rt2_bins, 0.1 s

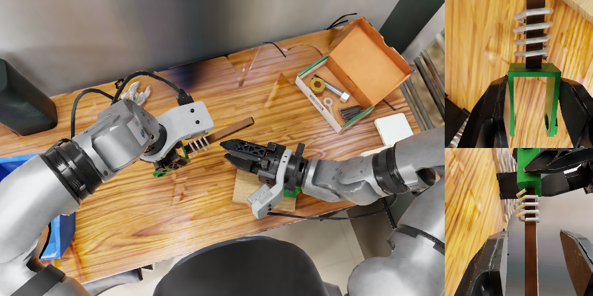R 264 -45 111, 58 79 -19, 18 11 98, 43. L 288 39 106, 3 -28 -96, -99 -15 1, 38. Camera 87 15 698, 30 -8 -95, -27 -96 0

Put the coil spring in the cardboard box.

0 131 131 127 128 129 127 115 128 128 128 128 128 128 255
